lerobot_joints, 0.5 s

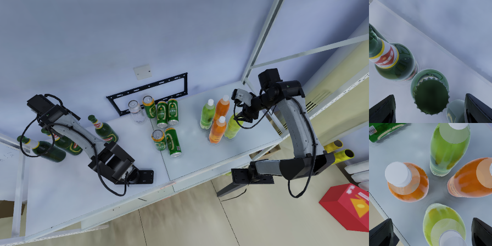R joints 9 75 88 -85 -27 -59, 231 -196 285, 19 49 -85, 95 -32 3, 71. L joints 55 73 77 -58 -1 -4, 186 576 264, 32 49 -81, 85 -52 2, 61. Camera -171 50 929, 47 -1 -88, -1 -100 0
{"right_j1.pos": 9.2, "right_j2.pos": 75.4, "right_j3.pos": 87.9, "right_j4.pos": -85.3, "right_j5.pos": -26.7, "right_j6.pos": -58.6, "right_grip.pos": 72, "left_j1.pos": 54.5, "left_j2.pos": 73.2, "left_j3.pos": 77.0, "left_j4.pos": -58.2, "left_j5.pos": -1.1, "left_j6.pos": -3.9, "left_grip.pos": 62}

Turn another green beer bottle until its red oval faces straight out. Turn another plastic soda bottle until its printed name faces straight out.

{"right_j1.pos": 9.5, "right_j2.pos": 65.1, "right_j3.pos": 80.4, "right_j4.pos": -76.8, "right_j5.pos": -17.0, "right_j6.pos": -31.0, "right_grip.pos": 73, "left_j1.pos": 56.7, "left_j2.pos": 73.9, "left_j3.pos": 74.1, "left_j4.pos": -54.6, "left_j5.pos": 2.3, "left_j6.pos": 3.3, "left_grip.pos": 45}
